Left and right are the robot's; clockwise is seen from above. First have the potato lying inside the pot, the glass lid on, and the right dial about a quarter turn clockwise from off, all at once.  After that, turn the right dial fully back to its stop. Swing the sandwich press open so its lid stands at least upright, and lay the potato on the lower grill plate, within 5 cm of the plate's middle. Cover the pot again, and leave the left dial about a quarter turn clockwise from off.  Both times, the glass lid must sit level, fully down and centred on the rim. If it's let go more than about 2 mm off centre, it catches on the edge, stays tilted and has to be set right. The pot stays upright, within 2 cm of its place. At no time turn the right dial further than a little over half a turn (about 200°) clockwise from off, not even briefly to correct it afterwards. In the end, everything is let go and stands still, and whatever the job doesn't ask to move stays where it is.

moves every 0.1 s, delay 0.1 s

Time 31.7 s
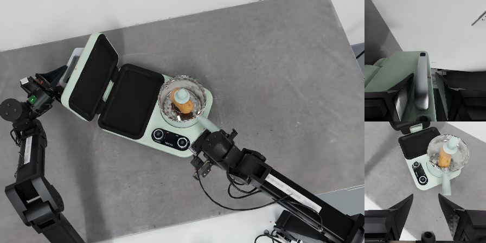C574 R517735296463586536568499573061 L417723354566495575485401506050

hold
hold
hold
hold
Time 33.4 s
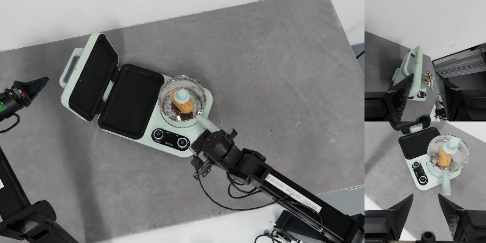C574 R517735296463586536568499573061 L411703336567531568553417486050

L560502486510508533500
L561504489510508533500
L562508493509506530500
L562511495509505528500
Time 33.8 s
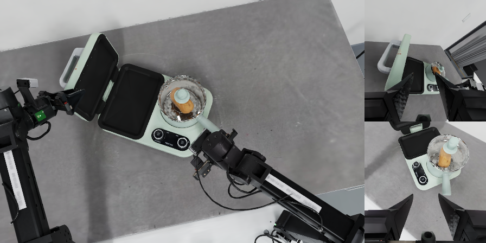C574 R517735296463586536568499573061 L435704330558550564579447471050

L561514501508504523500
L560515504507503519500
L560517507505501515500
L560517509504501512500
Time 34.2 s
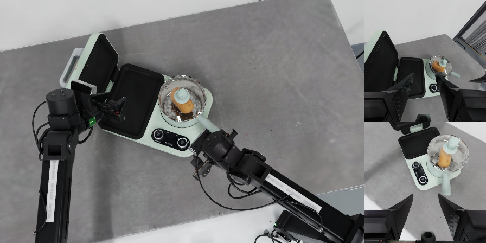C574 R517735296463586536568499573061 L460711329546560565588475461050

L561518510504500511505
L560520509504500510505
L559519508504500510500
L556517509504500509500
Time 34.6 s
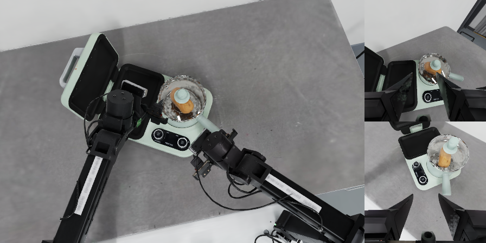C574 R517735296463586536568499573061 L484719331539564566589491456054

L542512508503499507500
L529508506502499504500
L512502504
L504500502
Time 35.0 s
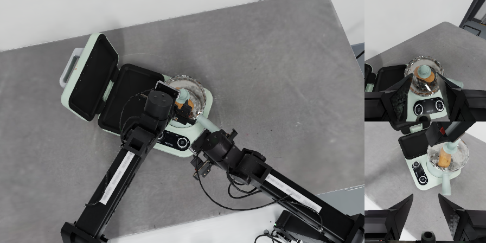C574 R517735296463586536568499573061 L500724333534566567589500455054

L501499501
hold
hold
hold
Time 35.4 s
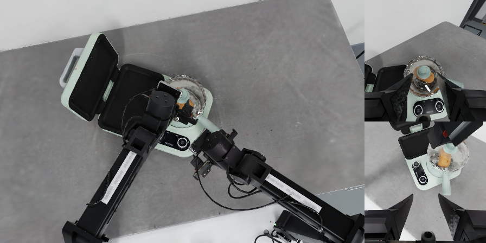C574 R517735296463586536568499573061 L500724333533566568589501455054

hold
hold
hold
hold
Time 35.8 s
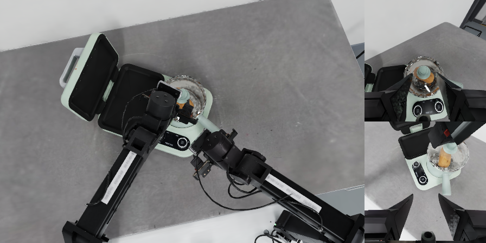C574 R517735296463586536568499573061 L500723333534565568590500456054

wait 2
L502509506
L504518511
L505523514500500500496
L505522515
L504515514
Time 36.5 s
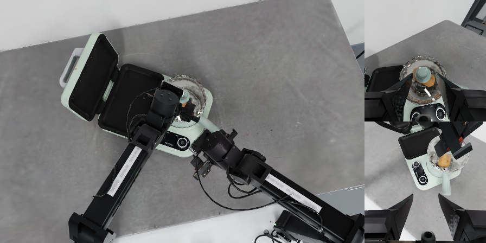C574 R517735296463586536568499573061 L502730337533566568590500456052

L503510512
L501503507
L500500503
hold
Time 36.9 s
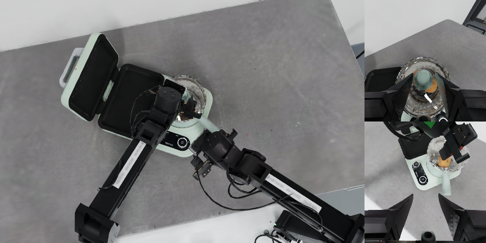C574 R517735296463585536568499573061 L503734340533565568590500456051

hold
L499500501500500500460
L499500501500500500460
L499500501500500500464
